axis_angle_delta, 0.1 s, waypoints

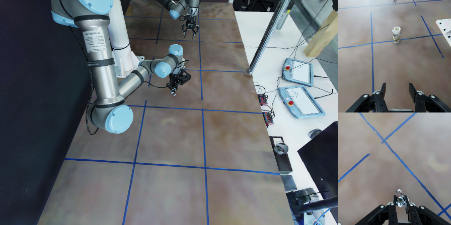R 400 -314 97, 0 0 -100, -67 -74 1, 24. L 492 234 134, -7 -37 -93, -98 19 0, 63. Camera 419 -1131 995, -4 57 -82, 100 6 -1

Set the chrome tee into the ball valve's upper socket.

right position: 0.0 0.0 0.3; rotation: 0.78 -0.35 0.51 0.3; gripper: 0.0
left position: 0.1 0.3 -0.1; rotation: 0.20 0.63 0.75 0.3; gripper: 6.2
